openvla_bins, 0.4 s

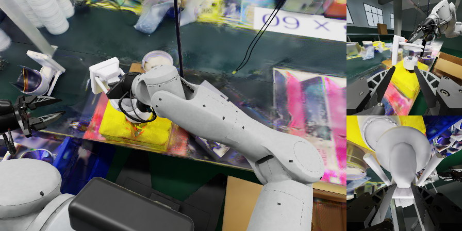R -181 -105 620, -64 -21 74, -72 48 -50, 40. L -364 -31 613, 86 -31 40, 47 78 -42, 54. Camera 818, 0 -38 -93

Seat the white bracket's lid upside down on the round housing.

129 128 135 143 150 81 0 125 129 130 138 120 135 169
